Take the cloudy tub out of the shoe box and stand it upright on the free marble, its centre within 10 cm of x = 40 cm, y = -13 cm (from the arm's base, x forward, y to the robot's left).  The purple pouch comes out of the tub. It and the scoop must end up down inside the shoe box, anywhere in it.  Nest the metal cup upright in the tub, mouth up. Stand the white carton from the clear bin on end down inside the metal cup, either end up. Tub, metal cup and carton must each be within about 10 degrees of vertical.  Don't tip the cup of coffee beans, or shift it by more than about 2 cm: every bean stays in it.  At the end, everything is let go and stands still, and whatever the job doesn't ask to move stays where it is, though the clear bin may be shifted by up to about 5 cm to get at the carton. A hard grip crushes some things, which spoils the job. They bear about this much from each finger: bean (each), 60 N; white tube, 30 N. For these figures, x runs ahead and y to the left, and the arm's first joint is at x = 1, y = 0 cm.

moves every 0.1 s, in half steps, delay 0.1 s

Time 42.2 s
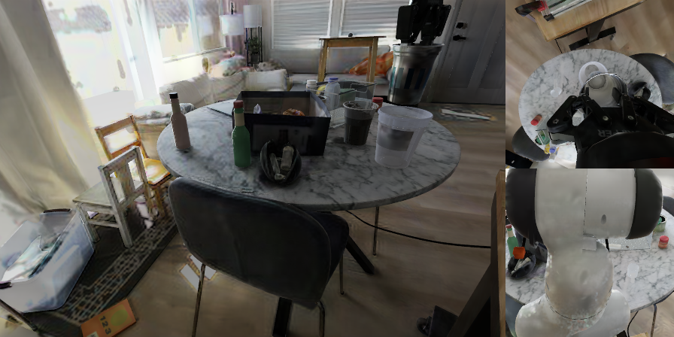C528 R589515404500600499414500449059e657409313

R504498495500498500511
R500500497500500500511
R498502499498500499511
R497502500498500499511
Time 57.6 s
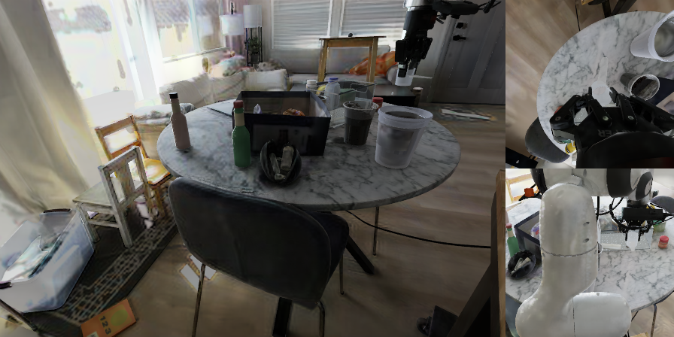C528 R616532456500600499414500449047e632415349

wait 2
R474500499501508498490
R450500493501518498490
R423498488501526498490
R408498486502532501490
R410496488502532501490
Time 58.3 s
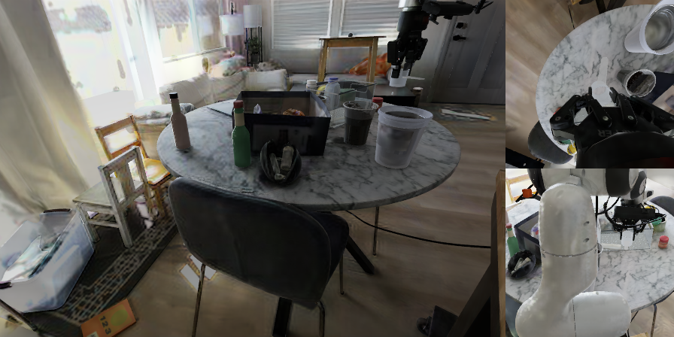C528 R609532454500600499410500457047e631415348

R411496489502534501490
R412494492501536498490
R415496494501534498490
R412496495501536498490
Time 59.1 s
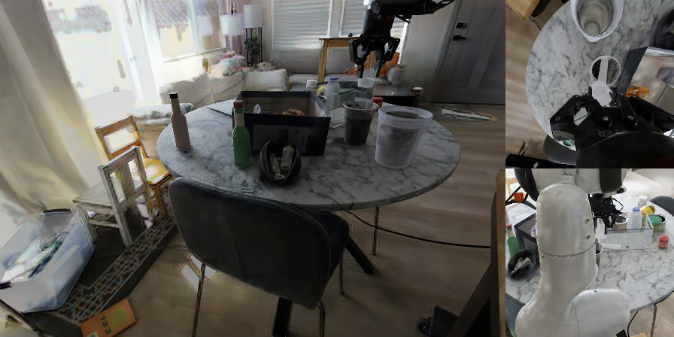C528 R582530447499600501400499491047e626415346

R413510499497534497490
R409510498497536497490
R405510496497538497490
R409510498497536497490
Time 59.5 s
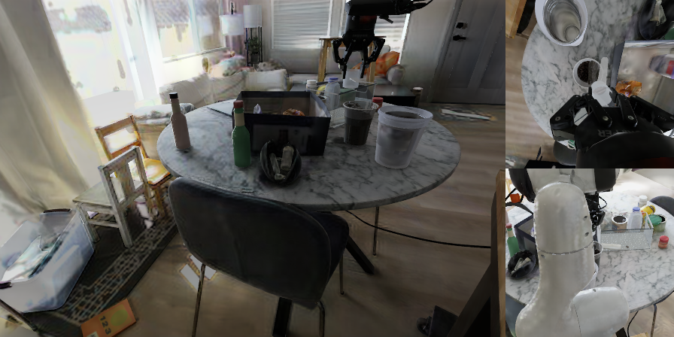C528 R569530445499600501400499509047e621417346

R406512498496536499490
R402516497496538499490
R406518498496536499490
R402528497496536502490
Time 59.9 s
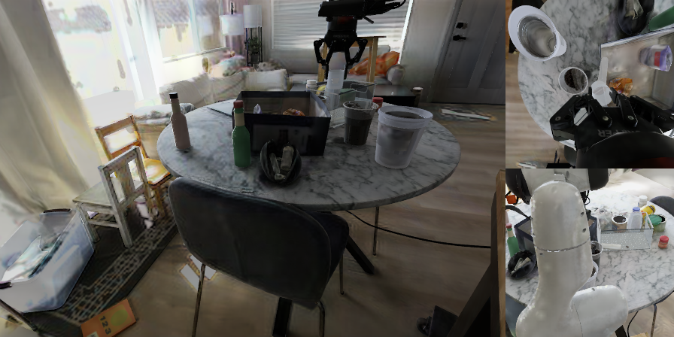C528 R555529442500600502404500529047e615419347

R399536494496536502490
R400542495494536500490
R403556495494534500490
R408568496494532500490
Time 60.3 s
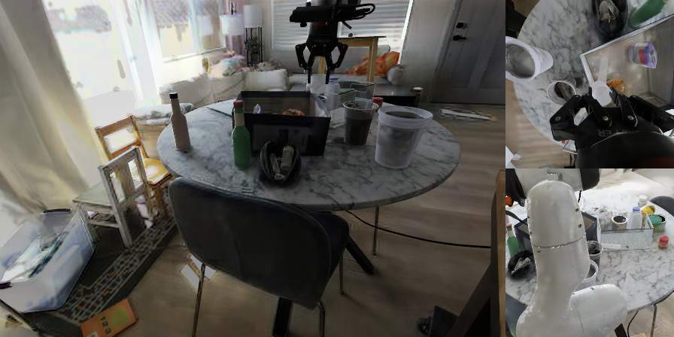C528 R544532440500600502410499543047e610422348

R412576497494530500490
R422588501496526502490
R429598505496522502490
R435604507499520502490
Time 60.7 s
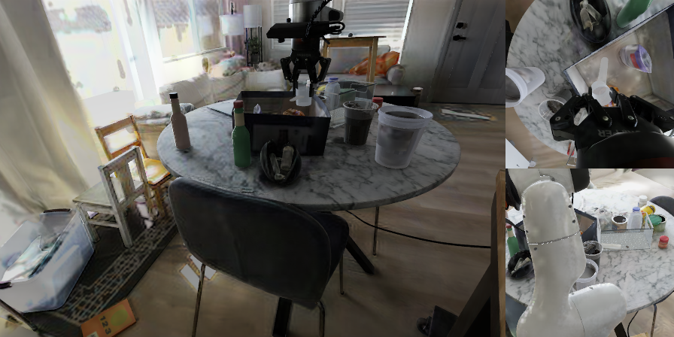C528 R534541437501600500417501555047e602428350

R445610511500516503490
R454610510499512504490
R460604510499510504490
R467582511499508504490
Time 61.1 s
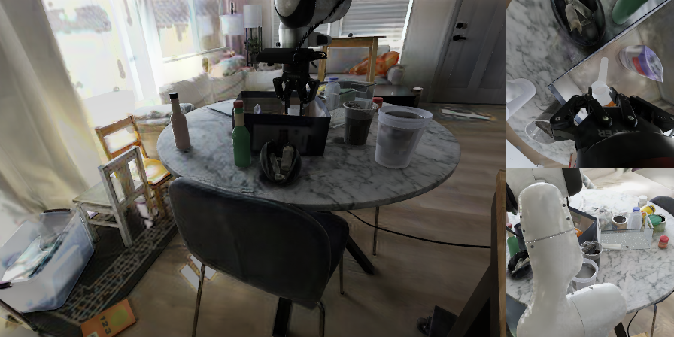C528 R529554437502600501420501561047e595435353

R471570512499506504490
R475560510498504506490
R478556510498504506490
R479554508498502506490
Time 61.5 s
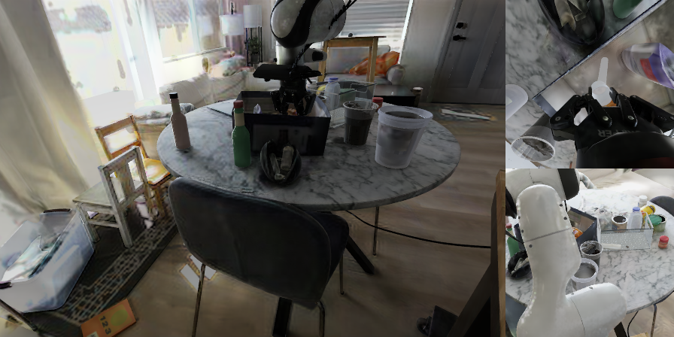C528 R527563437502600501422501562047e592440355

R481550510498502506490
R481544510498502506490
R481542510498502506490
R482542508498502506490
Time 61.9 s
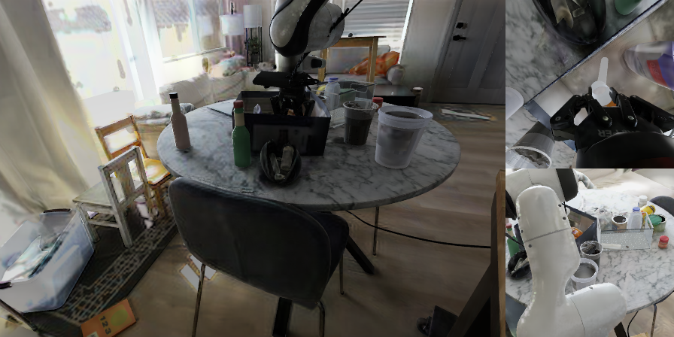C528 R527566437503600501422501562047e590441355

R482542508498502506490
R484540510498502506490
R484536510496502507490
R484530510496502507490
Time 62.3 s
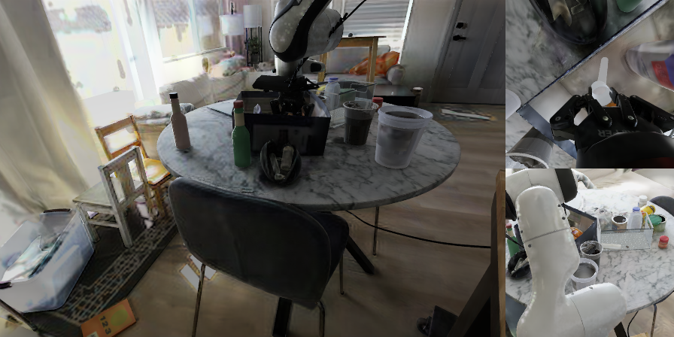C528 R527569437503600501422501562047e590443356

R484526510496502507518
R485524508498502506518
R485524508498502506518
R485524508498502506511
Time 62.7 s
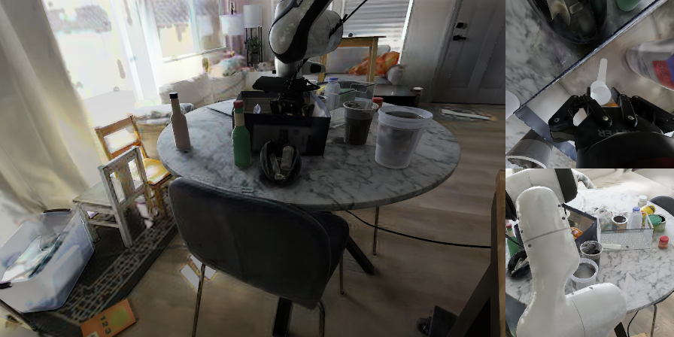C528 R526569437502600501422501563062e589443356

R488522508
R492518506
R496510505
hold
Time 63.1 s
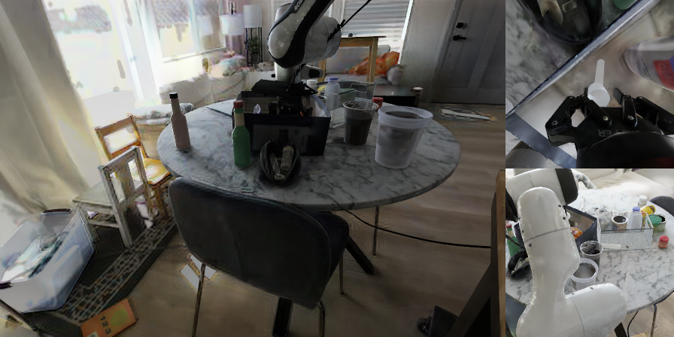C528 R525572438500600500423500564065e589445358

R498496499
R500494497
R500494497
R503496497
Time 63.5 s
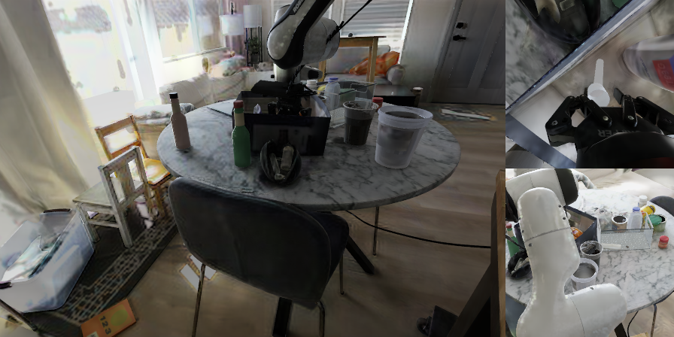C528 R524573438500600501422499563065e588446358

R504496495
R504496495
R504496495
R504496495
R504496495
R504496495
R504496495
R504498495
R504498495
R504498495
R504500495
R503500497
hold
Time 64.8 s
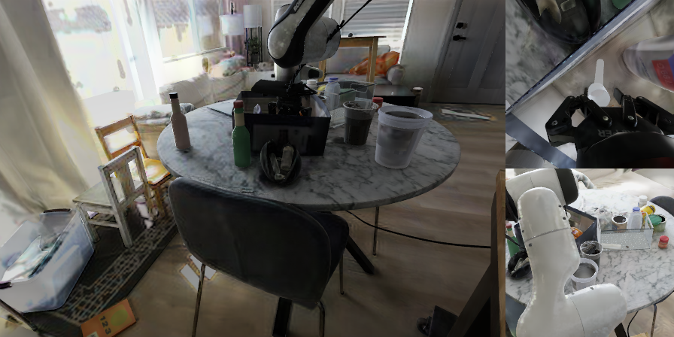C528 R525572438500600500422499563065e589446358

hold
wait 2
R500474500
R500448500
R502408501
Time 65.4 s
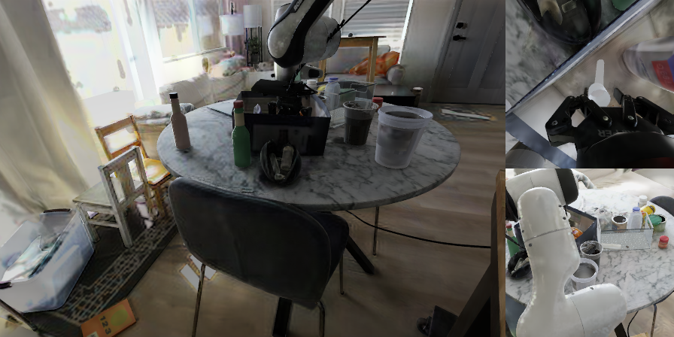C528 R525571438499600500422499563065e589444357

R507376504498498499500
R518358516500492497500
R530354526501486496500
R550374552501474496500
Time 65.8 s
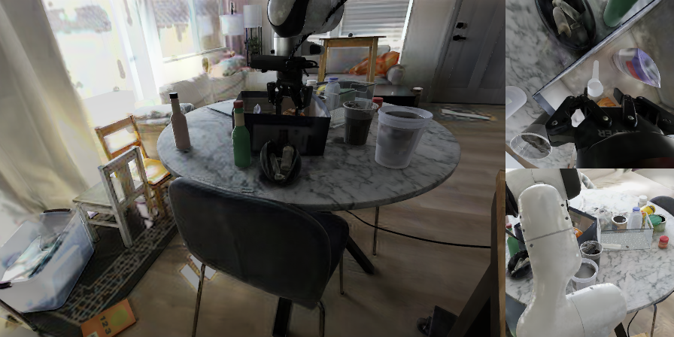C528 R525551438498600499421499561065e595437355

R563396574501466496500
R571438589500460497500
R573472596500458497500
R558494583501464496500
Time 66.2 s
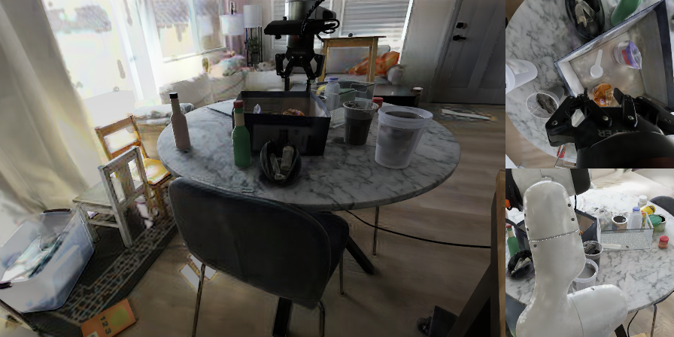C528 R535537448498600497411499545065e601432356

R549508577501464496500
R542514579501462496500
R536516574501466496500
R541518584501466496500
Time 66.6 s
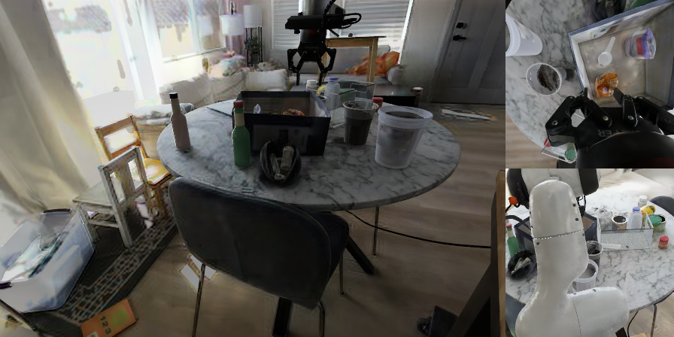C528 R542536455498600497405499530065e604432360

R547518589501462496500
R541518584501466496500
R546518588501466496500
R547518592500462494500
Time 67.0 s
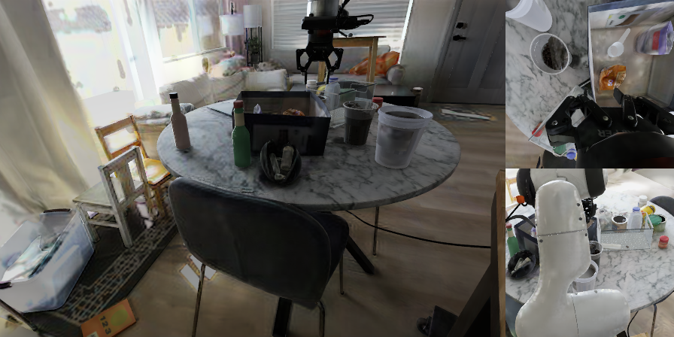C528 R550537464498600496401498513065e605435365

R541518584500466494500
R544518589501466496500
R547520592501464496500
R544520586501466496500
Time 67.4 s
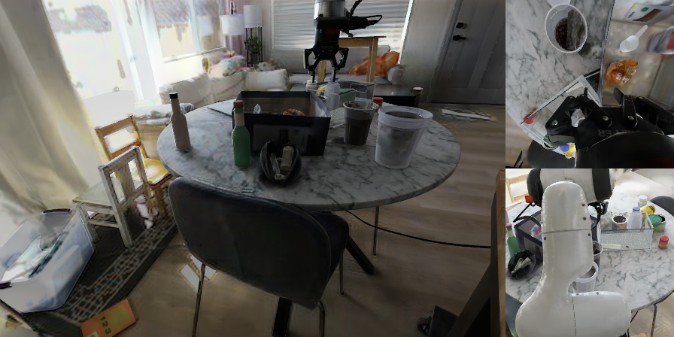C528 R557538473498600494400498495065e607440371

R549522590501470496500
R549526590501474496500
R547528589502478494500
R536526574502484494500
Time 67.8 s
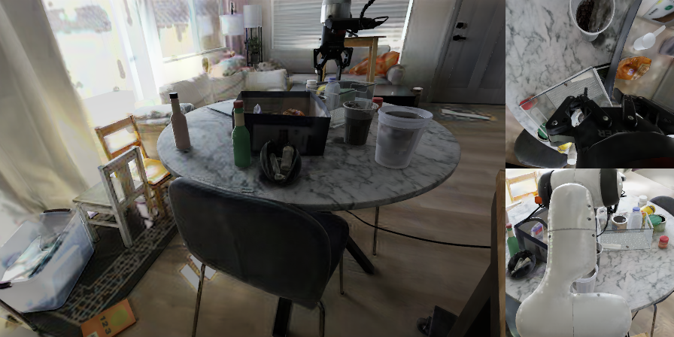C528 R565539483499600494402498480065e609445377

R530526566502490494500
R522526559502492494500
R521524555502494494500
R522524551504496495500
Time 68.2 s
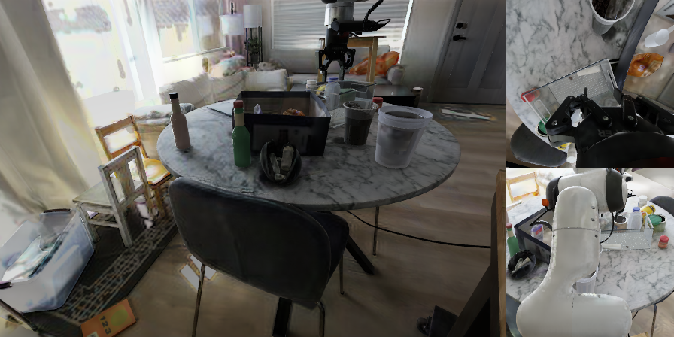C528 R570540489500600493403498474065e611451382

R520524547
R518522540
R515520537
R514520536
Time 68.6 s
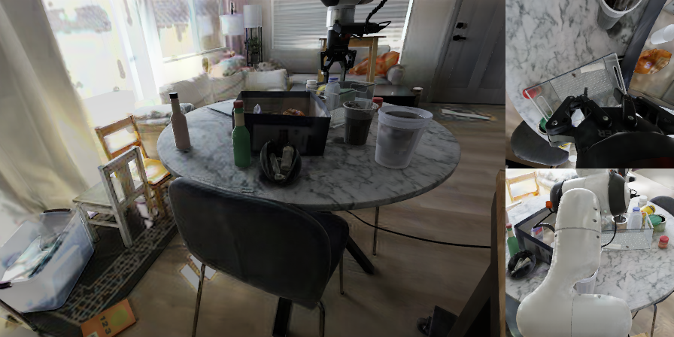C528 R572542493500600494404498473065e612454384

R515520534
R515520534
R512518529
R509518526
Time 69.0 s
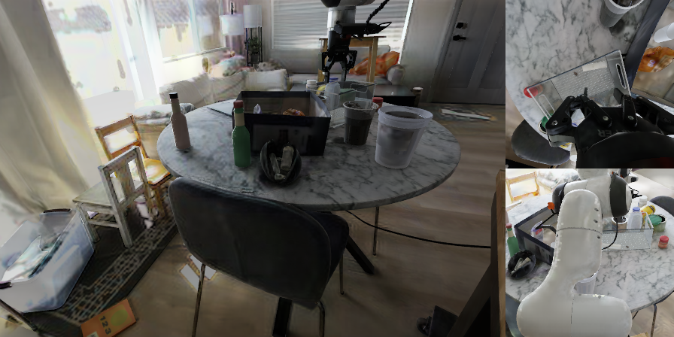C528 R573542495500600494404498473065e612456385

R506516524
R506516521
R506516521
R507516519
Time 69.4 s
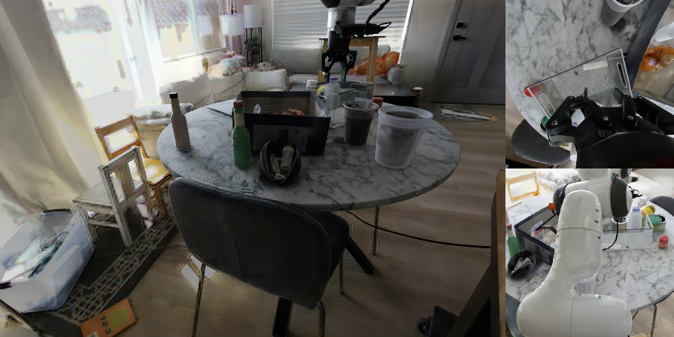C528 R574543495500600494404498473065e612457386

R505512518
R501504517
R497496513
R495492506
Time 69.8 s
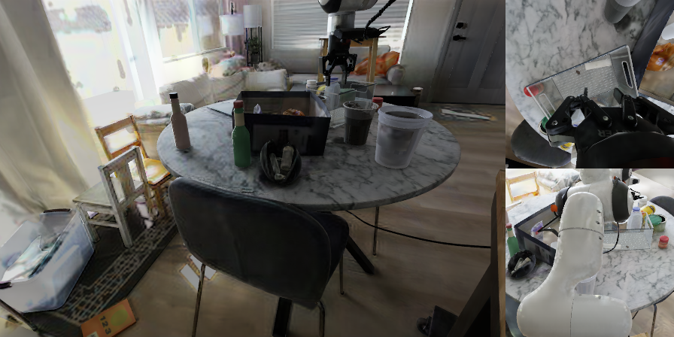C528 R575545497502600494404500472065e613460388

R496492502
R498494499
hold
R501500496
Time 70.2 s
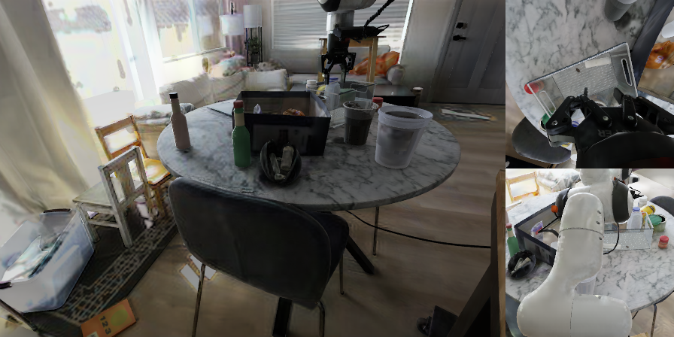C528 R574544498501600495404500472065e613461388

R501500496
R501500496
R501500496
R501500496
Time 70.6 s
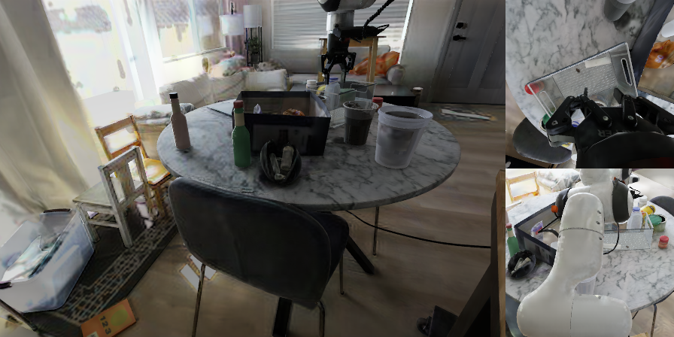C528 R574544498501600495404500473065e613461388

R501500496
R501500496
R501500496
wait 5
R505520491496502499500
R510546485491506498500
R517572478487510497500
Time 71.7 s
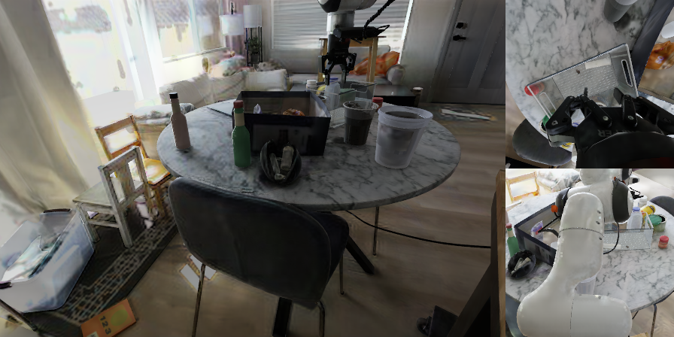C528 R575545497502600494404500473065e613461388

R521590476486512498500
R520596477486512498500
R519600482484514500500
R516600485486514501500
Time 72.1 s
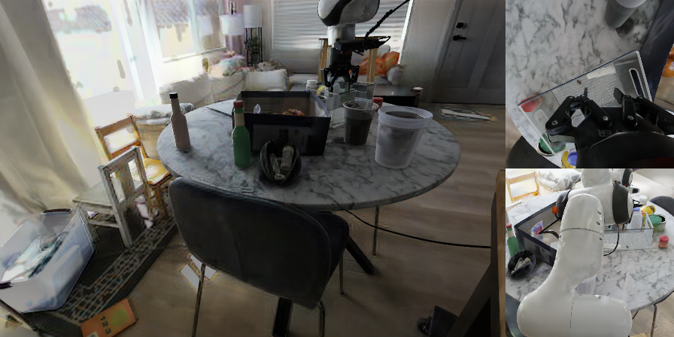C528 R578557492505599487402502478065e613463389

R509580492489512504500
R503572497493508505500
R496568505495508506500
R492560509498506506500
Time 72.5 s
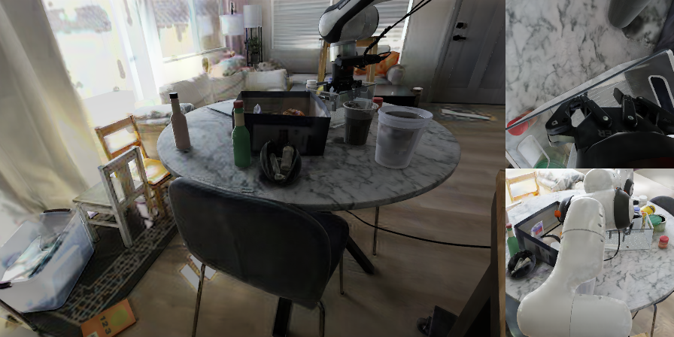C528 R582569488506598480402503482065e613469391

R491558516500506506500
R491544519502504507500
R490532521502504507500
R474520512502504507500
